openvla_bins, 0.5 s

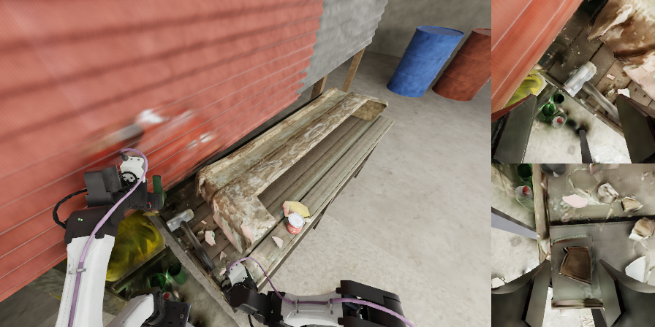R -39 459 737, -55 2 83, 74 -45 50, 52. L -314 100 660, 8 -23 97, 99 8 -6, 87. Camera 869, 1 -70 -71

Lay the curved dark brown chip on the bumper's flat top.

128 129 129 127 128 128 153 128 128 128 128 128 128 255
